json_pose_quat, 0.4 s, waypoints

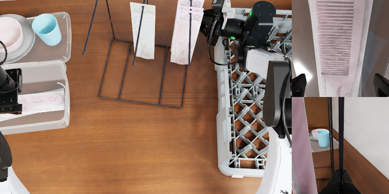R 543 -125 172, 35 94 0, 93 -35 3, 4. L 368 370 62, -1 -1 -100, 100 9 -1, 76. Camera 32 25 892, 36 -2 -93, -5 -100 0
{"right": {"position": [0.543, -0.125, 0.172], "rotation": [0.392, -0.576, -0.411, -0.587], "gripper": 0.004}, "left": {"position": [0.368, 0.370, 0.062], "rotation": [0.000, 0.675, 0.738, -0.007], "gripper": 0.076}}

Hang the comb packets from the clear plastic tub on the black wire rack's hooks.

{"right": {"rotation": [0.392, -0.576, -0.412, -0.587], "gripper": 0.000}, "left": {"position": [0.367, 0.370, 0.040], "rotation": [0.001, 0.686, 0.727, -0.006]}}
